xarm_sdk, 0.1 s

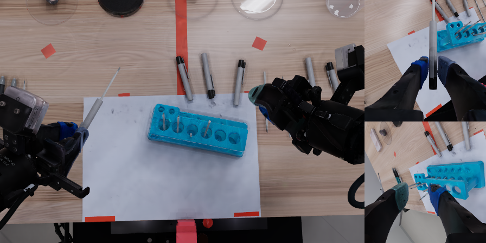R 253 -100 163, 42 58 -70, -38 -59 -71, 24. L 220 141 154, 49 -51 -71, -47 -84 29, 9. Camera 157 8 698, 13 -1 -99, -3 -100 0
right.set_servo_cartesian([253.3, -100.0, 162.8, -134.4, -1.9, -34.6])
right.set_gripper_position(213)
left.set_servo_cartesian([220.3, 141.1, 154.4, 158.0, -40.4, -14.5])
left.set_gripper_position(86)

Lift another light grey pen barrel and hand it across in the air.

right.set_servo_cartesian([248.5, -131.1, 148.3, -140.2, -5.7, -35.7])
right.set_gripper_position(219)
left.set_servo_cartesian([220.3, 165.6, 139.0, 162.1, -40.8, -11.2])
left.set_gripper_position(0)
